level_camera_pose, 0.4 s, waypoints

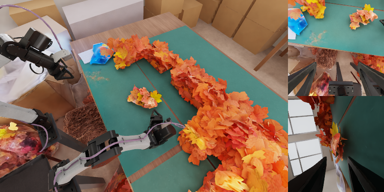R 59 762 356, -10 25 96, -7 97 -25, 45. L -399 519 486, 39 88 28, 60 -1 -80, 90. Camera 838, 0 84 54, 100 0 0
R515691339490525596493597475045 L400630371539588528560499420090

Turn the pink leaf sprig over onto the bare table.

R514691341488523596494597476044
